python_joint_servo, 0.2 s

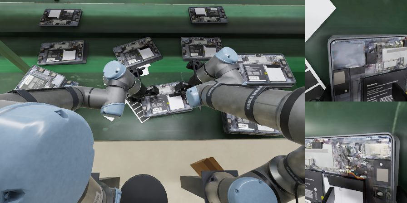R joints -71 -107 -128 -31 114 11, 451 -169 31, -7 41 -91, 14 -90 -41, 88. L joints -98 -106 -131 -26 67 -19, 426 4 31, 6 -41 -91, 15 -90 41, 88. Camera 79 4 767, 41 -2 -91, -2 -100 2
right.servo_j([-1.231, -1.870, -2.226, -0.540, 1.994, 0.196])
right.gripper.move(0.088)
left.servo_j([-1.710, -1.852, -2.278, -0.460, 1.167, -0.329])
left.gripper.move(0.088)

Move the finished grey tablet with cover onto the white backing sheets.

right.servo_j([-1.228, -1.831, -2.213, -0.587, 2.001, 0.196])
left.servo_j([-1.712, -1.810, -2.268, -0.507, 1.159, -0.328])
